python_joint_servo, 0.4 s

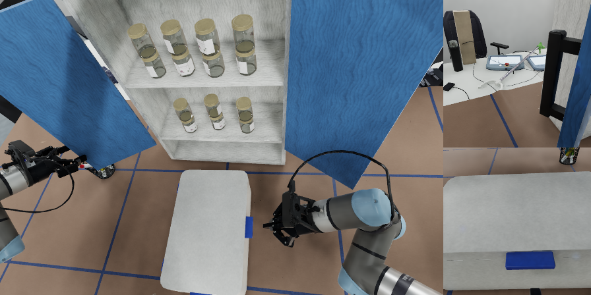R joints 33 -79 94 -12 122 1, 357 -174 140, 0 74 -67, 100 0 0, 0. L joints -47 -82 -101 -174 -85 -40, 544 460 254, 77 -40 -50, -46 -89 0, 88. Camera 149 -198 923, 51 20 -84, 10 -98 -18
right.servo_j([0.584, -1.385, 1.646, -0.216, 2.135, 0.020])
right.gripper.move(0.000)
left.servo_j([-0.827, -1.434, -1.762, -3.029, -1.484, -0.706])
left.gripper.move(0.088)

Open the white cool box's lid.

right.servo_j([0.524, -1.299, 1.529, -0.178, 2.076, 0.009])
left.servo_j([-0.804, -1.266, -1.993, -2.837, -1.537, -0.735])
left.gripper.move(0.072)
